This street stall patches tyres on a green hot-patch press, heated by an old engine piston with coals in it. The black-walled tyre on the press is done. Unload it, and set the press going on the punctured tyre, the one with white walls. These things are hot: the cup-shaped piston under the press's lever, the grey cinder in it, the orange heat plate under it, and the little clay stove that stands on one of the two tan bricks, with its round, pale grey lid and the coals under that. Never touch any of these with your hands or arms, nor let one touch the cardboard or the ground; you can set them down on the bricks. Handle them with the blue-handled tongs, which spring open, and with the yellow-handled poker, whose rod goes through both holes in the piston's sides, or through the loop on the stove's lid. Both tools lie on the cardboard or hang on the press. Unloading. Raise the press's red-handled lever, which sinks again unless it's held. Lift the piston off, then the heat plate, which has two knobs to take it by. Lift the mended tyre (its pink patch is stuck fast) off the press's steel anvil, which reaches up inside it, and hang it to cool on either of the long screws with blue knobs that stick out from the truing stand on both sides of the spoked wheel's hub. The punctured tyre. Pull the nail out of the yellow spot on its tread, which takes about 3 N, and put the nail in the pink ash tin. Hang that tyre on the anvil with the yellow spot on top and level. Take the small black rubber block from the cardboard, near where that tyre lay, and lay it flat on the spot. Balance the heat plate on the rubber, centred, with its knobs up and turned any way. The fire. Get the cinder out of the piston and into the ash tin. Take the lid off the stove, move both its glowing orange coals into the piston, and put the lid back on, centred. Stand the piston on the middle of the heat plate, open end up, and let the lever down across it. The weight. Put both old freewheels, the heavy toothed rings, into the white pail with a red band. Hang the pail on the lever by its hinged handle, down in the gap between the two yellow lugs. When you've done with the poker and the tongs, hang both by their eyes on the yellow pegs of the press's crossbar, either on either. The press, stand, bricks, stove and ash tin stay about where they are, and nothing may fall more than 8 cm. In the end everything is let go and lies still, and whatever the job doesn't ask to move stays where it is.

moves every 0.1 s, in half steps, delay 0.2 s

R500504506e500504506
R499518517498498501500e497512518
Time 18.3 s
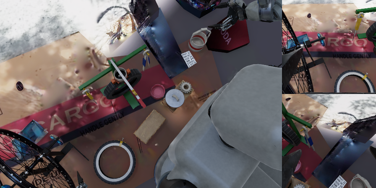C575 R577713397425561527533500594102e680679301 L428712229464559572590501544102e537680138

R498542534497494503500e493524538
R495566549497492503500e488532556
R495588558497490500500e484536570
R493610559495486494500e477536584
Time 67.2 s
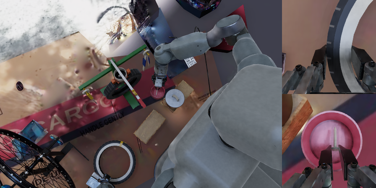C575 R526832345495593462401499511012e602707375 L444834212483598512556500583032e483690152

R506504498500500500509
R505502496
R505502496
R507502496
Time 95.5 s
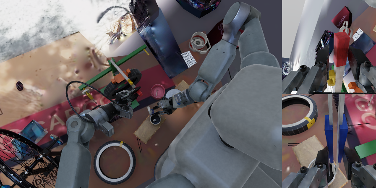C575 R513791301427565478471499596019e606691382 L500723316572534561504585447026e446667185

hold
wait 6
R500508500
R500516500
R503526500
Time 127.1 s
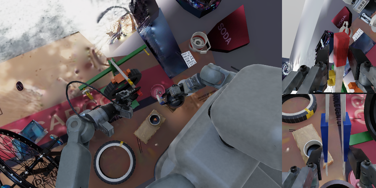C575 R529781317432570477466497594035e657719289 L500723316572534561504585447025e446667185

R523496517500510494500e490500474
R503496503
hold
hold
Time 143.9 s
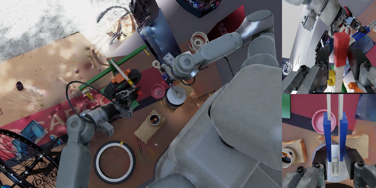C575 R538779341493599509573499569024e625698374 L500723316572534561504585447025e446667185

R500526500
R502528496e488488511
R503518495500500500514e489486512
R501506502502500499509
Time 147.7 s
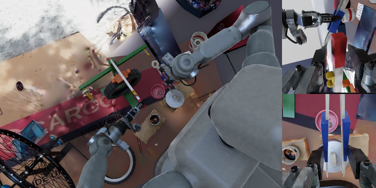C575 R537773339492599509572499569034e620691379 L504758310562524575474596491035e449680185

L457494458498498501507
L456468453
L451440444
L467456468
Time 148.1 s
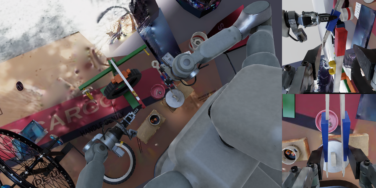C575 R537773339492599509572499569034e620691379 L498757303562524575473596492049e451678180

L490484495
L503496500
hold
hold
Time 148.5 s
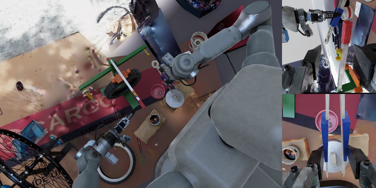C575 R537773339492599509572499569034e620691379 L492750297561524575473596491049e454672173

L500496506495496497500
L499492511489492496500
L499484523481486493500
L499478530474482488500
L504474531474482488500
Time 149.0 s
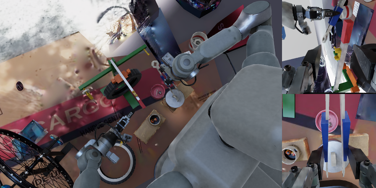C575 R537773339492599509572499569034e620691379 L492750299558528576476596483049e454671172

L502474533475480490500
L503474534472480490500
L505472533472482490500
L503470534475482490500
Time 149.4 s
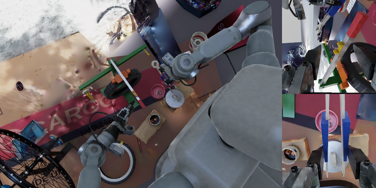C575 R537773339492599509572499569034e620691379 L492747305549539578490591460049e455668171

L502474533475482490500
L504482520485490495500
L502488509
hold
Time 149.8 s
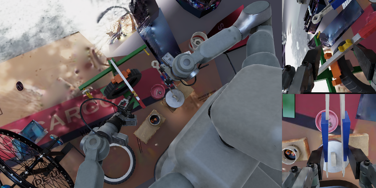C575 R537773339492599509572499569034e620691379 L492742311542551575503582443049e454667172

hold
hold
L490508504498498501500e497502505
L465530512492494499500e489508518
L432558520479486497500e478514538
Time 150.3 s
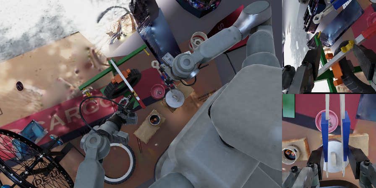C575 R537773339492599509572499569034e620691379 L492742312542551575503582442049e453667173

L402582528469478498500e468518555
L384594532462474496500e464520571
L382598532458472492500e462522584
L383594531454470487500e465520594
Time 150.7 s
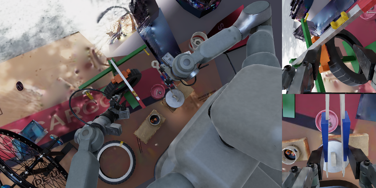C575 R537773339492599509572499569034e620691379 L478754316536563569513570430049e448670182

L397582529453470483500e469518601
L414562530454470481500e475514605
L437542531457472479500e480512602
L459522536462476475500e488508598
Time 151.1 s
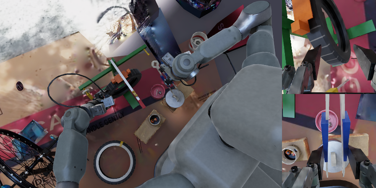C575 R537773339492599509572499569034e620691379 L460772322533579551536540416049e442674202

L475504535469480474500e493506589
L485492534476484479500e498502574
L490490528483488483500e499500554
L493492519492492491500e501500531
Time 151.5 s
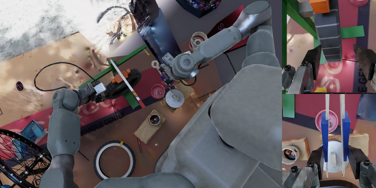C575 R537773339492599509572499569034e620691379 L455775329542583535553508416049e439676220

L490498506496494498500e501498510
L496502498
hold
hold
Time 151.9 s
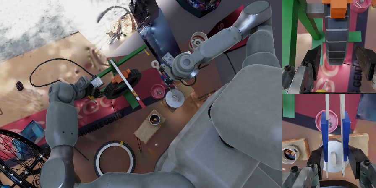C575 R537773339492599509572499569034e620690379 L455773332546583532558500418049e439676227

hold
R490490506498496507500
R479480513496492514500
R466464525495488525500
R454452530495484534500
R455446534495482534500e572428488
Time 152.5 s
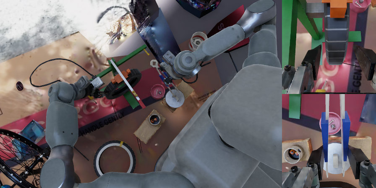C575 R534771340485599506569506572034e624687379 L455774332546583532558500418049e439676227

R455448534495482534500e566432482
R457450535495482534500
R459452536494482532500
R458450540494484532500
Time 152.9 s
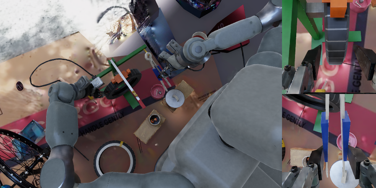C575 R523760345460591497554527580034e638674376 L454774332546583532558500418049e439676227

R458452540494484532500
R459454541494484532500
R459454541494484532500
R459454541494484532500
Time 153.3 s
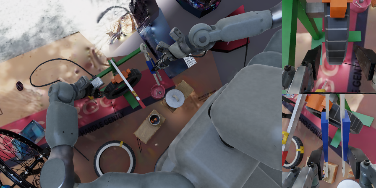C575 R513749351439578484533542585034e646667372 L454774332546583532558500418049e439676227

R458454543494484532500
R478476533497492518500
R495498518
hold
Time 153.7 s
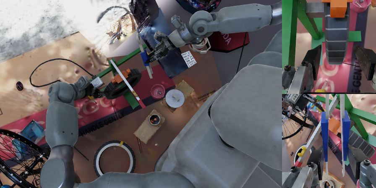C575 R505740357426562473511551585034e647666371 L454774332546583532558500418049e439676227

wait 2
R496498501500498503500e497504503
R480490504505492509500e490510506
R461482507513486515500e479518513
R446476505520480523500e469526519
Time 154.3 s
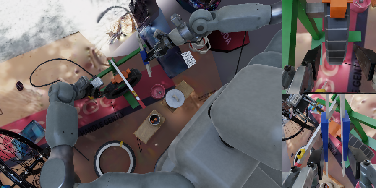C575 R504739358425560472508551586034e646667372 L454774332546583532558500418049e439676227

R439472500525474526500e460532521
R439476495527468524500e453536522
R441476490528464526500e449536524
R447484488530462525500e448534522
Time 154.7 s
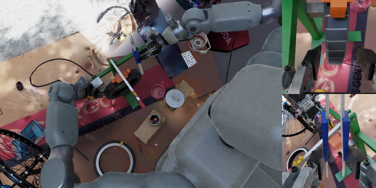C575 R494735357422553467485536592034e640672375 L454774332546583532558500418049e439676227

R457494484528464520500e448532519
R466500485526468514500e451528517
R474504488522472510500e458522513
R481504493518478508500e465516509
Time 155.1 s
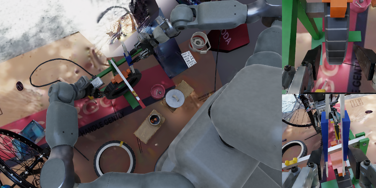C575 R485734352425549456455512589034e630679379 L454774332546583532558500418049e439676227

R487502498512488505500e480510504
R494498502504496502500e491504502
R497496503
R497498505
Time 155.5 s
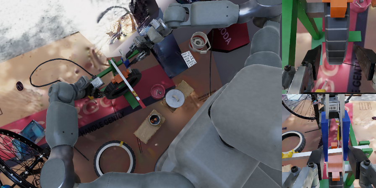C575 R482735350429551451443500582034e624682381 L454774332546583532558500418049e439676227

R497496503
R498496501
R498496501
R497496503
R497496503
R498496501
R498496501
R498496501
R498498501
R497498503
R498498501
R498496501
R498496501
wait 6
R500506500
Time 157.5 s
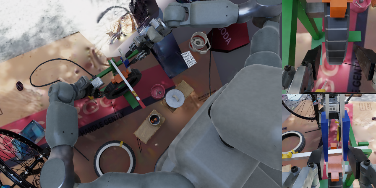C575 R481735351429551451443500582034e624682381 L454774332546583532558500418049e439676227

R500514500498502501500
R502526499497502503500
R504536499497502503500
R503530500
R504526499497502500500
R503524500
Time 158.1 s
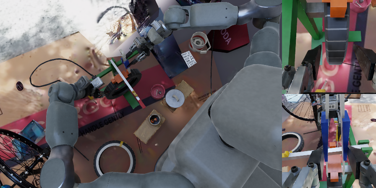C575 R481738351427548451444500583034e624683380 L454774332546583532558500418049e439676227

R504526499497502500500
R502522499
R503514497498500501481
R502508499500500500481
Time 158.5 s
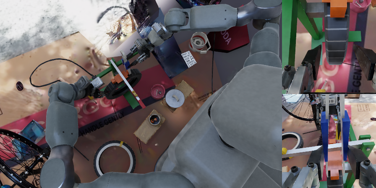C575 R482742351426547451445500584034e625684380 L454774332546583532558500418049e439676227

R502508499500500500486
R502508499500500500489
R503508500500500497489
R503508500500500497489
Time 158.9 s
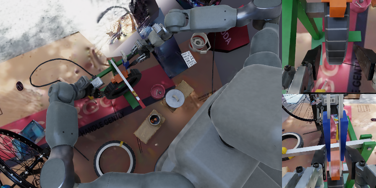C575 R481742351426546451445500583026e625685380 L454774332546583532558500418049e439676227

R502504499
R502500499
R502492499
R502486499
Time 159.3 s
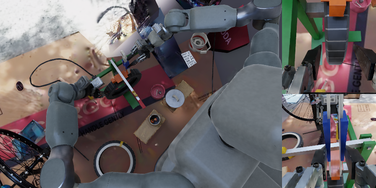C575 R481742351426546451445500584026e624685380 L454774332546583532558500418049e439676227

R502488499
R502494499
hold
hold
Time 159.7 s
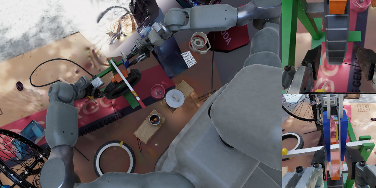C575 R481741351426547451445500584026e625684380 L454774332546583532558500418049e439676227

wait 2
R536502529497500500490e526484493
R614504591e579448478
R683506643e615418461
R665506624503506497490e593428461
R577504558503504497490e541466480
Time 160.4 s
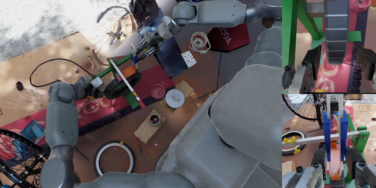C575 R497739361427545449443501582026e633678378 L454774332546583532558500418049e439676227

R515502508
hold
hold
hold
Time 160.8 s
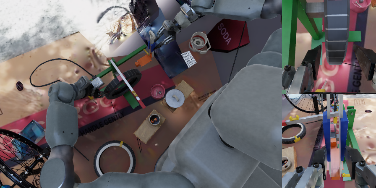C575 R513740373426547451445500584026e643670373 L454774332546583532558500418049e439676227

L512522508500500500515
L524546516500500500515
L532556515500502500510
L525548510
L512528508
